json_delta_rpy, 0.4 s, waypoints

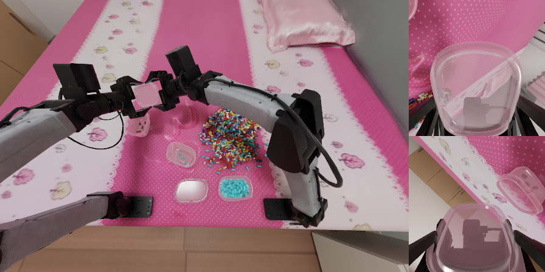R 387 212 178, 15 89 -43, -68 -22 -69, 83. L 384 249 170, 70 -42 -58, 70 22 68, 86. Camera 54 14 552, 40 1 -92, 1 -100 0

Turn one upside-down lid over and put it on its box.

{"right": {"position": {"x": -0.1, "y": 0.0, "z": 0.1}, "grip": 1.00}, "left": {"position": {"x": -1.1, "y": 0.1, "z": -1.2}, "rotation": {"roll": 0.0, "pitch": 0.0, "yaw": 0.1}, "grip": 0.83}}
